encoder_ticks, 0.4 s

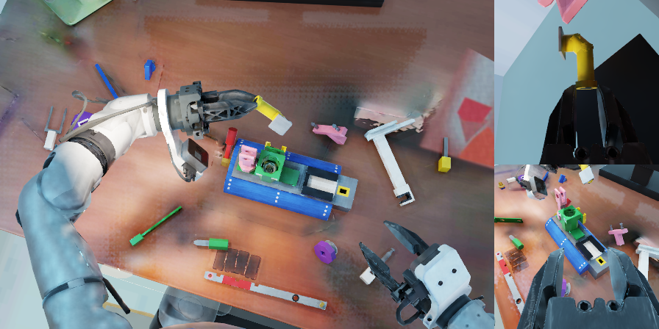R joints 7 -30 -29 -44 23 51 68, 222 -135 182, 54 77 -34, 82 -57 0, 39. L joints -71 52 -111 38 44 0 69, 364 74 152, 37 -92 7, 67 21 -71, 18. Camera 97 3 961, 22 6 -97, 26 -96 0
2133,1704,1719,1543,2310,2627,2825,39,1240,2635,788,2476,2546,2046,2838,18

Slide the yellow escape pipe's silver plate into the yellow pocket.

2133,1704,1719,1543,2310,2627,2825,40,1118,2514,692,2704,2747,2060,2936,0
